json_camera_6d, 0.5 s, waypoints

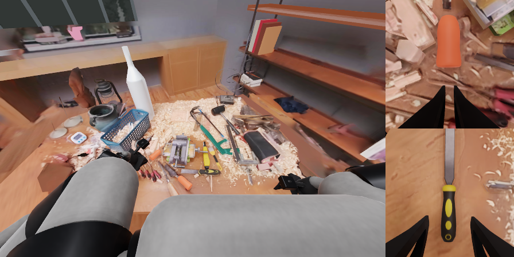R 350 269 545, -51 59 63, 3 -72 69, 49. L -253 173 720, 31 30 90, 80 43 -42, 10. Base. Camera 677, 0 -69 -72
{"right": {"position": [0.350, 0.269, 0.545], "rotation": [-0.862, -0.371, -0.347, 0.031, -0.721, 0.692], "gripper": 0.049}, "left": {"position": [-0.253, 0.173, 0.720], "rotation": [0.516, -0.851, 0.099, 0.797, 0.434, -0.419], "gripper": 0.010}, "base": [0.000, 0.000, 0.000]}

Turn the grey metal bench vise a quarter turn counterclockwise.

{"right": {"position": [0.350, 0.268, 0.545], "rotation": [-0.855, -0.379, -0.353, 0.029, -0.715, 0.698], "gripper": 0.050}, "left": {"position": [-0.251, 0.174, 0.732], "rotation": [0.508, -0.856, 0.099, 0.802, 0.428, -0.417], "gripper": 0.011}, "base": [-0.001, 0.000, 0.001]}
